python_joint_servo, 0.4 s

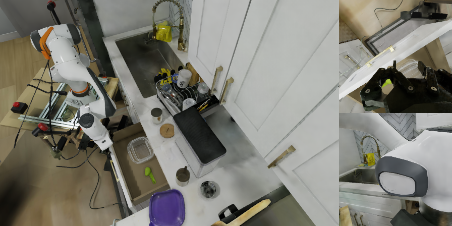R joints -36 10 -14 -128 13 137 -61, 356 -396 -23, 4 8 -100, -2 100 8, 58. Camera 796 -838 1092, -10 55 -83, 98 18 -1
arm.servo_j([-0.626, 0.172, -0.241, -2.243, 0.229, 2.390, -1.061])
arm.gripper.move(0.058)

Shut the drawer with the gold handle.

arm.servo_j([-0.706, 0.114, -0.254, -2.365, 0.247, 2.468, -1.576])
arm.gripper.move(0.069)
